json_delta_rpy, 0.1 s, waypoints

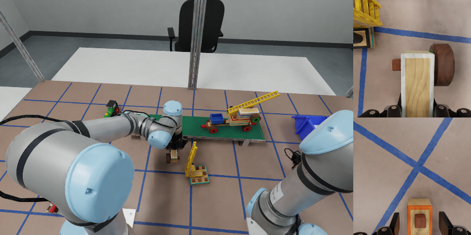R 345 -541 40, 0 0 -100, 84 54 0, 52. L 404 94 81, 0 0 -100, -11 99 0, 32. Camera -110 57 897, 67 3 -74, 6 -100 1

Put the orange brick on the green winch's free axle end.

{"right": {"position": {"x": 0.8, "y": 0.9, "z": -16.6}, "rotation": {"roll": 0.0, "pitch": -0.1, "yaw": 0.3}, "grip": 0.59}, "left": {"position": {"x": 0.1, "y": -0.1, "z": 0.7}, "rotation": {"roll": 0.1, "pitch": 0.1, "yaw": -0.1}, "grip": 0.00}}
